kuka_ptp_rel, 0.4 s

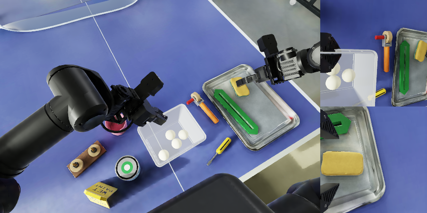R joints -88 -103 94 -106 -115 54 -26, 366 -545 82, 34 -6 -94, -19 -98 0, 86. L joints -86 24 -77 -106 80 72 -13, 357 -114 158, -5 -50 -86, -99 -6 9, 3. Camera 145 5 756, 39 -20 -90, -45 -89 0

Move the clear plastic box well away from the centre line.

R: GRIP(86.4)
L: PTP_REL {A1 -10.75, A2 4.56, A3 -4.64, A4 8.03, A5 -13.28, A6 -4.54, A7 -25.10}
L: GRIP(0.0)
